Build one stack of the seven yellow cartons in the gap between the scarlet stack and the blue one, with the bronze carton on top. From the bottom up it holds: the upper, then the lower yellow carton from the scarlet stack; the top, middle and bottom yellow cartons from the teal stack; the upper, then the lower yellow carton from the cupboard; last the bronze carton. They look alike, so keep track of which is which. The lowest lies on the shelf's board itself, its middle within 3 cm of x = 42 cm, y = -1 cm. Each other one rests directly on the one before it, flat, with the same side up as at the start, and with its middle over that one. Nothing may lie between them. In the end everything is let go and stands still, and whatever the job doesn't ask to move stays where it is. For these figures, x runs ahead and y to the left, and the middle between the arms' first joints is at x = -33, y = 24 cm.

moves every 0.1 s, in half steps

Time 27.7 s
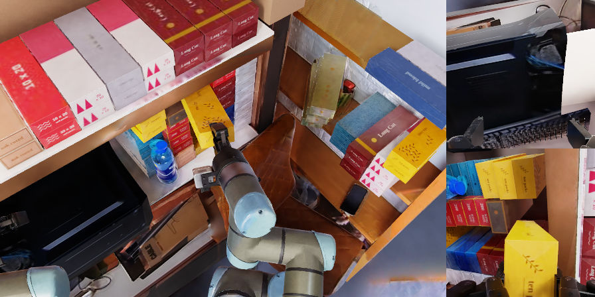C557 R493701394471534589489406533046 L375710331478588542411499455087

R559478490481512495490
R555508512477504493490
R557522519475498493490
R557558526478484491490
R558578528479476492490
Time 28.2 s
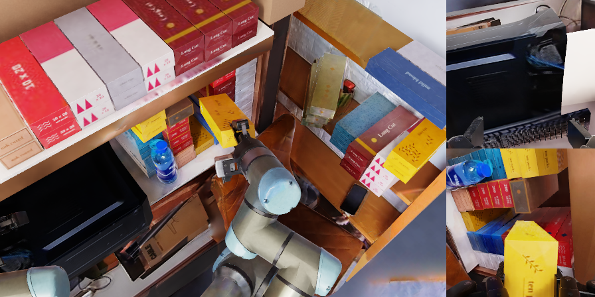C557 R508706397473553580483415551046 L375710331478588542411499455087

R554592527487466495490
R547594522493464497490
R542592514504462501490
R539596510509462505490
R532578506512468509490
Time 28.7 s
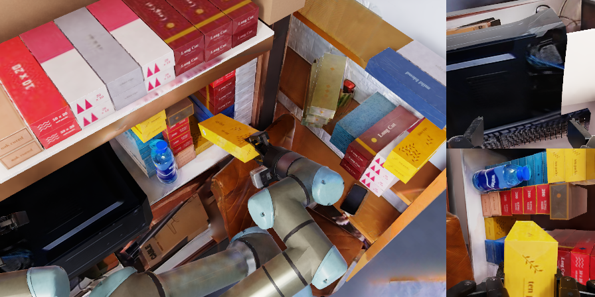C557 R518725400454555569469417546046 L375710331478588542411499455087

R524560505510476508490
R512528502505490504490
R504512501
hold
hold
